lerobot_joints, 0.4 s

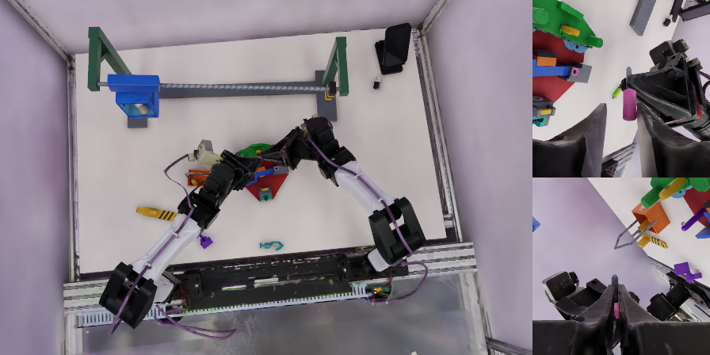R joints 23 99 58 0 -38 92, 341 -15 155, 30 81 -51, -63 -23 -74, 5. L joints -39 82 49 -1 -4 -81, 312 17 168, 68 -48 -56, 34 -47 82, 27. Camera 40 21 1391, 19 -3 -98, -10 -99 1
{"right_j1.pos": 22.5, "right_j2.pos": 99.0, "right_j3.pos": 58.4, "right_j4.pos": -0.2, "right_j5.pos": -38.4, "right_j6.pos": 91.6, "right_grip.pos": 6, "left_j1.pos": -39.1, "left_j2.pos": 81.7, "left_j3.pos": 49.3, "left_j4.pos": -0.8, "left_j5.pos": -3.5, "left_j6.pos": -81.3, "left_grip.pos": 32}

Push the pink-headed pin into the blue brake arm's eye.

{"right_j1.pos": 22.5, "right_j2.pos": 98.9, "right_j3.pos": 58.4, "right_j4.pos": 0.1, "right_j5.pos": -38.8, "right_j6.pos": 91.6, "right_grip.pos": 0, "left_j1.pos": -38.9, "left_j2.pos": 83.2, "left_j3.pos": 51.0, "left_j4.pos": -0.3, "left_j5.pos": -4.5, "left_j6.pos": -81.3, "left_grip.pos": 33}
